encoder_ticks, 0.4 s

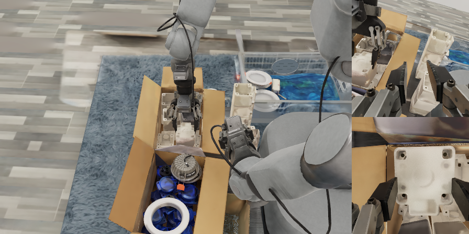R joints 1 70 -94 66 50 -15 -23, 388 3 172, -4 36 -93, 100 1 -4, 60. L joints 19 -31 81 -88 -55 -29 27, 257 82 307, 11 -89 -44, -93 -24 26, 24. Camera 352 844 1160, 5 -68 -74, -100 -7 -1
2058,2848,983,2800,2616,1878,1790,60,2264,1692,2964,1049,1423,1720,2352,24

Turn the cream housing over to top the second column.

2059,2752,1053,2797,2643,2036,1628,45,2357,1680,2894,1188,1174,1564,2596,25
